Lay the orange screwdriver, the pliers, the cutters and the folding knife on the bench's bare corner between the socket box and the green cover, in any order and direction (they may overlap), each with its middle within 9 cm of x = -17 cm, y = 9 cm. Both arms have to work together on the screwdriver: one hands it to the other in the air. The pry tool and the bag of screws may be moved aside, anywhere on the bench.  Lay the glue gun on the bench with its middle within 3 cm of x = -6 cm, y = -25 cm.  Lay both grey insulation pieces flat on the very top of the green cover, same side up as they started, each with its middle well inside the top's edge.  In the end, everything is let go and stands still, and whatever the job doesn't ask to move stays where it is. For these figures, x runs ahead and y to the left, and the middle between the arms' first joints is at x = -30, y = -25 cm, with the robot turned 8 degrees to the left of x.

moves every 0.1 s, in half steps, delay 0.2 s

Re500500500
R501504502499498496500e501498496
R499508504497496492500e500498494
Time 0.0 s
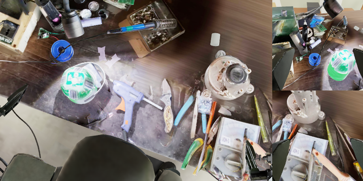C580 R575720263494562578600506503082e543705204 L441699298563528572576495435082e435707233

R497514510498494488500e500496489
R495514515498492484500e501494485
R490518519498490482500e502490482
R485518522499488479500e503490480
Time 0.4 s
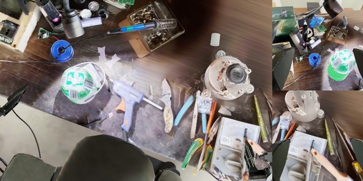C580 R575722264496564577600501505082e543704203 L441699298563528572576495435082e435707233

R479520524501486478500e503488478
R471518527505484479500e502486476
R463520528509486482500e501486474
R457520528512488485500e500484475
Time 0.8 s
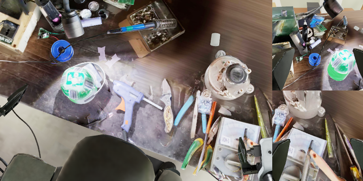C580 R573727266499566575599489511082e543703199 L441699298563528572576495435082e435707233

R449518524514490491500e500482475
R444516522517492494500e501482474
R440516515516496498500e501480472
R438514509518500504500e499478473
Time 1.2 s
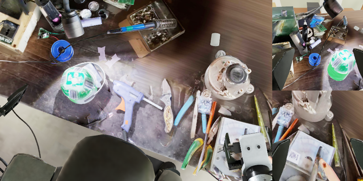C580 R566732270501562578597480516082e543700194 L441699298563528572576495435082e435707233

R439514500518506509500e499478473
R440510493517512513500e497478473
R445512483514518516500e498478475
R452512477511522519500e498476477
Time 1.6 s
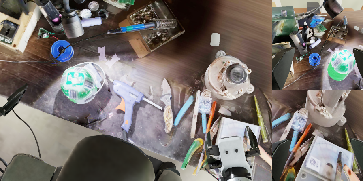C580 R555736270502554584597480511082e543695188 L441699298563528572576495435082e435707233

R458512470507524521500e498476477
R466514463503528520500e497478480
R472514457500530519500e495478480
R476514456498530518500e497480484
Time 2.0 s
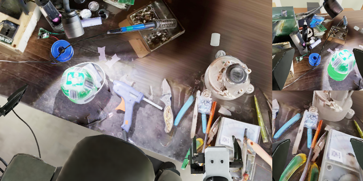C580 R549738265509552585599488497082e542692185 L441699298563528572576495435082e435707233

R480512456497528516500e497482486
R483512459495526515500e498484488
R485510465494522513500e499486490
R487510470495516510500e500490494
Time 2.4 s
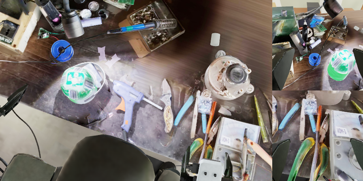C580 R546741256520555581597497478082e542688182 L441699298563528572576495435082e435707233

R491506480496510508500e501492496
R493504487498506505500e499496496
R495504491
R495502493
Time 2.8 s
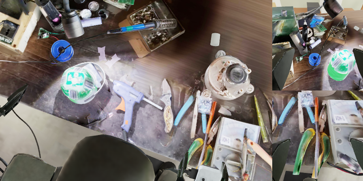C580 R545742253524557579596500471082e542687181 L441699298563528572576495435082e435707233

R494502496
R494502496
R494502496
R494502496
R494502496
R494502496
R494502496
R494502496
R497500497
hold
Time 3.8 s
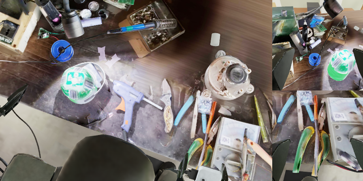C580 R545743253524558578596500470082e542687181 L441699298563528572576495435082e435707233

hold
hold
hold
R500500500500498500460
R500500500500498500460
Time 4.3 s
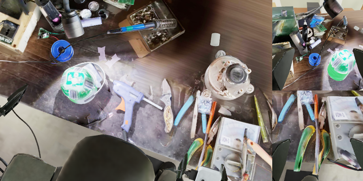C580 R544743253524558578595501470082e542686181 L441699298563528572576495435082e435707233

R500500500500500500460
R500500500499500498472
R500500500499500498485
R500500500500500500495
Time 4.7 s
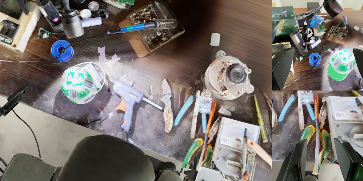C580 R544743253524558578596501470025e542686181 L441699298563528572576495435082e435707233

hold
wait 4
R498506501
R498512501
R496516501
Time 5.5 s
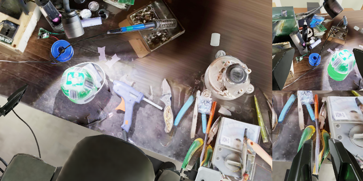C580 R544743253524558578595501470020e542687181 L441699298563528572576495435082e435707233

R494514502
R494514502
R496514501
R496516501
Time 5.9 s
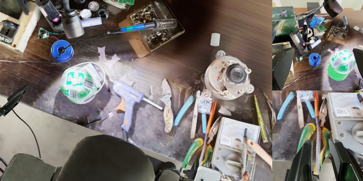C580 R544745253524558578595501469020e541688181 L441699298563528572576495435082e435707233

R496516501
R496516501
R498512501
R498512501
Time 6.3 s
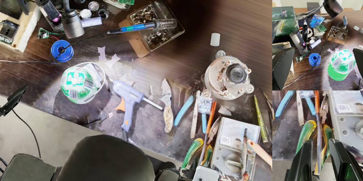C580 R544748253524558578595501469020e540690182 L441699298563528572576495435082e435707233

R496514501
R496512501
R498510501
R498510501
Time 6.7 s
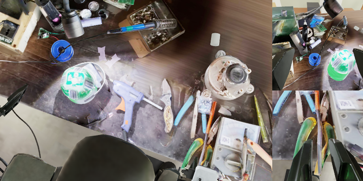C580 R544750253524558578595501469020e539691183 L441699298563528572576495435082e435707233

R497506503
R496504501
R496502501
hold
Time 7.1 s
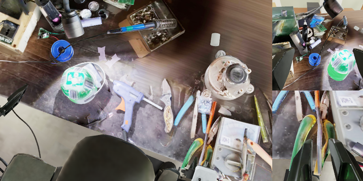C580 R544751253524558578595501469020e539692183 L441699298563528572576495435082e435707233

R496500501
R497500503
R497500503
R497500503
R496500501
R497500503
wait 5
R498500501500502500480
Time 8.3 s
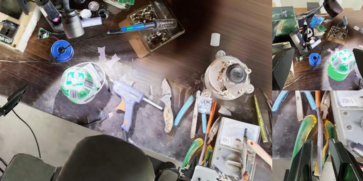C580 R544751253524558578595501470020e539692183 L441699298563528572576495435082e435707233

R500500500500502500480
R500500500500500500493
R500500500500500500495
R500500500499500498495
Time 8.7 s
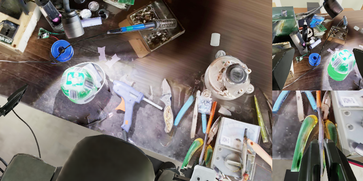C580 R543751253524558578595501469006e539692183 L441699298563528572576495435082e435707233

R500500500499500498495
hold
hold
hold
hold
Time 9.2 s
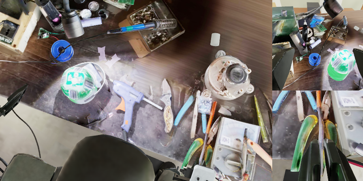C580 R543751253525558578595500470006e539692183 L441699298563528572576495435082e435707233

R499488498502500499495 L512504498501504502460
R499476496504502501495 L523508498501508504460
R499466496506502500495 L533510497502512506463
R502462499508502497495 L533512497502512506482e496488478
R504464501508500497495 L530510496501512504493e491484474
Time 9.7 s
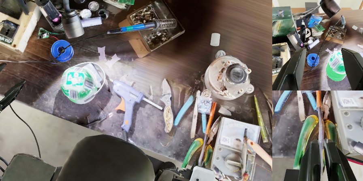C580 R542749252525558578595501469006e539690182 L444700298566528570574496432037e435707232

R501466504506498498495 L537508496501514504500
R500466506504494499495 L537506497503514503500
R498468507502492499495 L537508496502516506500
R498470507500492500495 L534512494500514506500e490488491
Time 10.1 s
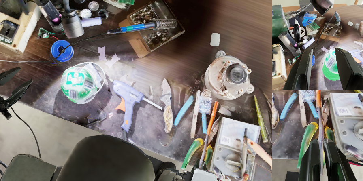C580 R542744252525555580595501470006e540688180 L448702297569530566570498428031e434705229

R498470507500492500495 L534512494498516507500e486486490
R498470505500494500495 L536508494499516504500
R499480503 L527504497501512502500
R496486506501492502495 L523506494501512504500
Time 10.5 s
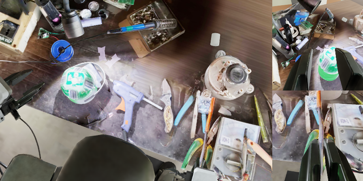C580 R542738253520555581597500476006e543684180 L455704296574533559562500422031e433704228

R494492508499488503495 L525508493500514506500
R491492512499484503495 L532510493499518509500e484488502
R489490512501484502495 L533512492499518509500e480486503
R491490512501482502495 L535512492498518507500
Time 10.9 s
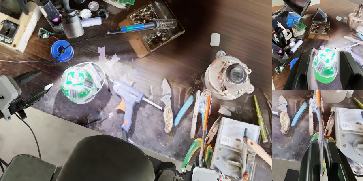C580 R540736254514556582599500483006e545683181 L459706296577535552556501417031e432704229

R489492512500482500495 L537508491499518504500
R490492514500480500495 L535510490498520507500
R488494515499480503495 L533510491499520509500
R488494513499480503495 L533512491497522510500
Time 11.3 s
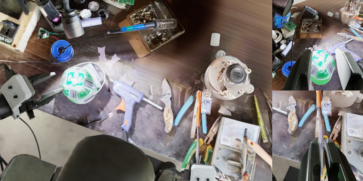C580 R538735256505556583600499495006e548682182 L465708294581539543546502411031e429702230

R491494510501486502495 L523508494498514505500
R491494510500484500495 L523510492498516507500
R490494514500480500495 L526510491498518507500
R486494515498478501495 L532510489497522510500e478486527
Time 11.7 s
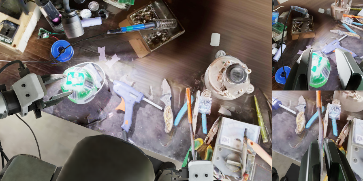C580 R536735258496557582600500505006e551681184 L469709293583543535537503407031e427702233

R488494513499480503495 L528510490497520510500e480486526
R486494514499478503495 L530510489497522510500
R486494514500476500495 L532510489497524510500
R486494515500474500495 L530512487498524511500
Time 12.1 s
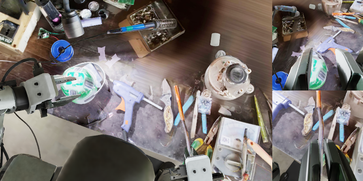C580 R533735260483558580598501520006e554681187 L474711291584549522523504403031e424700239

R488496508498482501495 L520510491496518508500
R488496508498480501495 L522510490497518510500
R484494510498476501495 L525512491498522511500
R482490515500472500495 L528514488498526513500
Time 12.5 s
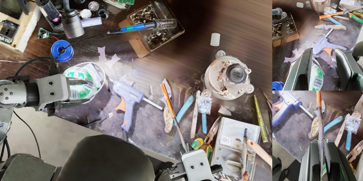C580 R530734262473558577594500533006e557681190 L479713289583554510510503401031e422699245

R481490511498470501495 L528514488498526513500
R479490512498470501495 L527514486497528516500e494478555
R481490511498472501495 L523514488497526516500e498478554
R481488511498470501495 L524514485497526516500
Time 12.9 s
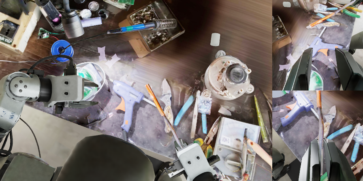C580 R527732264461558571587500548006e560681194 L484714288580560498494504400031e422697253

R480486509498468501495 L527514486498528513500
R482486510498472501495 L523512488498524513500
R484486508498476501495 L518514490498522513500
R486486507498478501495 L514512491501520515500
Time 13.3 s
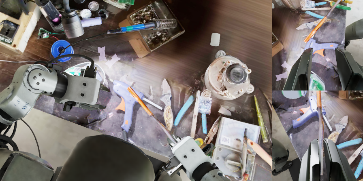C580 R521730266446558561575500566005e563682200 L489716285571568483474502403031e423693264

R486484509500480500495 L513510493503520514500
R486484509500482500495 L513510493502518512500
R492488507501488502495 L507508495501510508500
R492486507501492502495 L504506499500506506500
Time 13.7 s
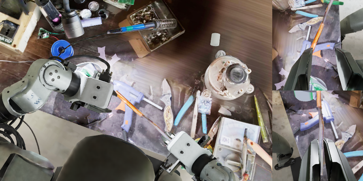C580 R519728267438559553565500576005e564682203 L492718283564573474462501408031e426692270

R493482509501494502495 L503502501501506504500
R494480513501494502495 L504498505503506503500
R491480512501494504495 L504498505503506503500
R493482511503494501495 L505498507505506502500
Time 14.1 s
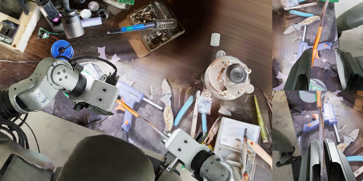C580 R517726267436559549561501579005e565682206 L493719281560574471458499409031e427692273

R493482509 L505500507505504502500
R493484509503496501495 L504500505503504503500
R495484510501496502495 L504498505503504503500
R495482510503496503495 L505498507503504503500
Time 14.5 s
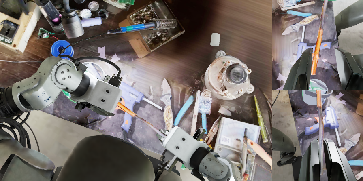C580 R516725268434559547559501581005e565682207 L493719281558576469455499411031e428691274

R494482508503496503495 L505498507
R493482511503496503495 L506498506505504502500
R494480513503496501495 L506496504e505488513
R493482511503496501495 L506496504504504501500e505488513
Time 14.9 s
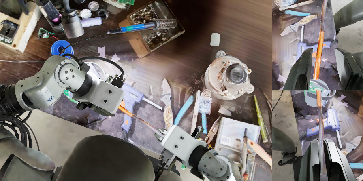C580 R515724268433559545556502583005e566682208 L494720281555577468452498412031e429691276

R494482508501496502495 L505498502503504501500
R494484508503496501495 L508496504503506501500
R497486510 L506496506
R499488509e505490509 L505496507
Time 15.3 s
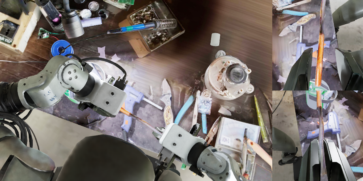C580 R513722269431559543554502584005e566682210 L494720281553578467449498414031e430690277

R499488509e505490509 L503496508
R501488508 L503494509
R501490508 L503494509
R503490508 L503494509
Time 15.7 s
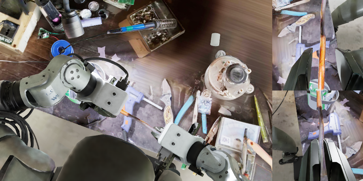C580 R513722269431559542553502585005e567682211 L495720280552579466448497414031e430689278

R503490509 L503494509
R503490509 L505494509
R503490509 L505494509
R503490509 L503494509
R503490509 L503494509
R503490509 L503494509
R503490509 L503494509
R503492508 L503494509
R504494505 L503494509
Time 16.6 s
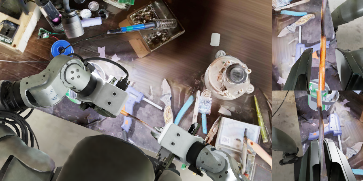C580 R512721269431559542553502585005e567682211 L495720280552579466448497414031e430690278

R503496503 L503494509
R503498503 L503494508
L502496506
L501496504
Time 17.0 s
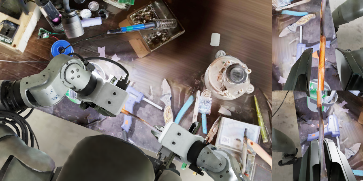C580 R513721270431558543553501585005e567681212 L495720281552579467448498414031e430689278

L501498504
L501498502
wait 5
L504504499
L506508498
L505512496500504500500
L505512496
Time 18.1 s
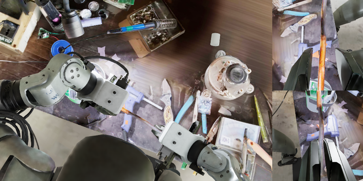C580 R513720270431558543553501585005e567681212 L495720281552579467449499414031e431690278

L505512496
L504508499
L502510499
L502512499
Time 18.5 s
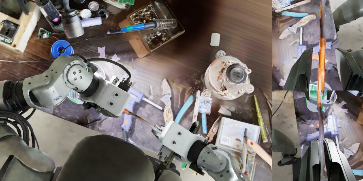C580 R513720270431558543553501585005e567681212 L496721280552579467447499415031e431690278

L504514499500502500500
L503514497
L501510497
L501510497
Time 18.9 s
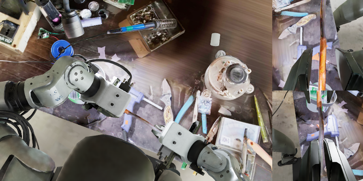C580 R513720270431558543553501585005e567681212 L496723280552579467447499415031e431691278

L502512499
L501514497
L501514497
L501508497
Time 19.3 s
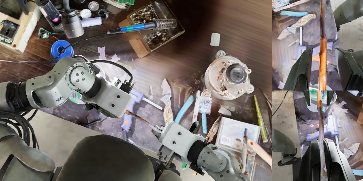C580 R513720270431558543553501585005e567681212 L497724280552579467446499416031e432692277

L500506500
hold
hold
hold
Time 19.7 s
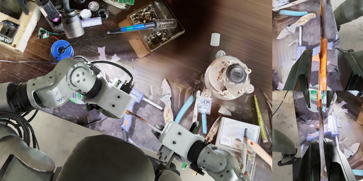C580 R513720270431558543553501585005e567681212 L497725280552579467446500416031e432692277

hold
hold
L501500497498500501470
L502500499500500500470
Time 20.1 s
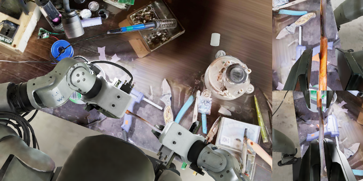C580 R513720270431558543553501585005e567681212 L497726280552579466446499416031e432692277

L500500500500500500484
L500500500500500500491
L499500498500500500491
L499500498498500501491
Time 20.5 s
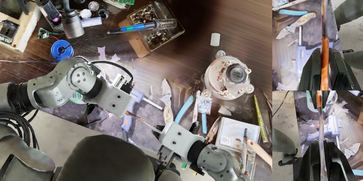C580 R513721270431558543553501585005e567681212 L497726280552579466447499415009e432692277

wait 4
R500500500500500500527
R500500500500500500527
R497500499498498501519
hold
hold
R499502496
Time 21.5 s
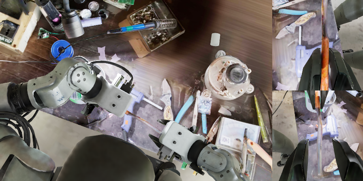C580 R513720271431558544554500584031e567681212 L497726280552579466447499415009e432692277

R499502496
R508496493499500504500 L495496504499494498491
R518490490502502506500 L490494508499490498491
R524482489504504505500 L487492511499484498491
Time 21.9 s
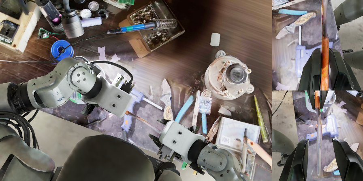C580 R513720270431558543554501584031e567681211 L497726280552579466447498415009e431692277

R525478491504504505500 L488490513499484496492
R520480495504502505500 L489492512499486496492
R521486495504508505500 L484490516499486498492
R525492493504514505500 L479490518501484497492
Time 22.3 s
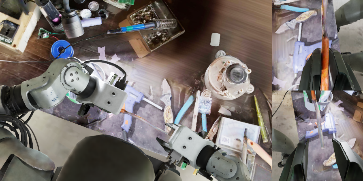C580 R518718268431555546556501583031e567676206 L494725281555577468455496411009e429692274

R528494490503520503500 L473490520499482498492
R530490494505520502500 L474488522501482496492
R518490498504512501500 L485488518501488496492
R509492501504510501500 L483490519501490497492
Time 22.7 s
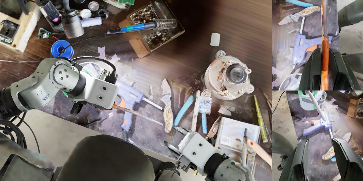C580 R523718266436554554565502576031e567672202 L490724283558576472463494407009e425690271

R506500500503512501500 L478492521501490497492
R506506494498512501500 L469494521500490500492
R507504495498512501500 L470492523499490498492
R507504495498512501500 L473492525501490497492
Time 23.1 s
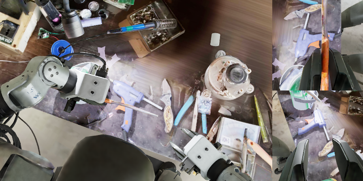C580 R525718266440553560571501570031e566669200 L486723286561575475469494405009e423689269

R507506495500514500500 L470492523501490497492
R503504497500508500500 L479492518502492499492
R501504496500508500500 L479494518502494499492
R501506496500508500500 L474496518500494500492
